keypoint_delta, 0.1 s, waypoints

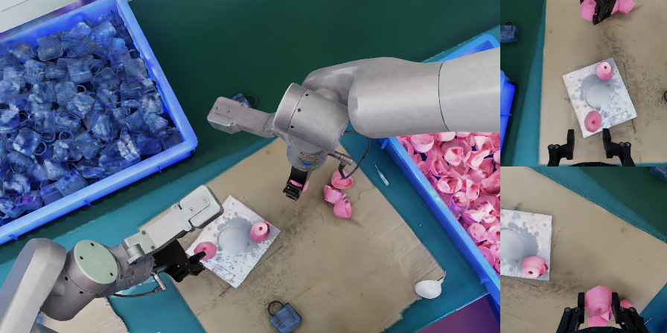R 80 941 298, 1 100 2, 45 -2 89, 33. L -94 931 190, 42 84 34, 58 4 -81, 37. Camera 1011, 0 95 32, 100 0 0

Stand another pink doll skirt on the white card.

R460490490505500510495500490 L483492493507496501501496507
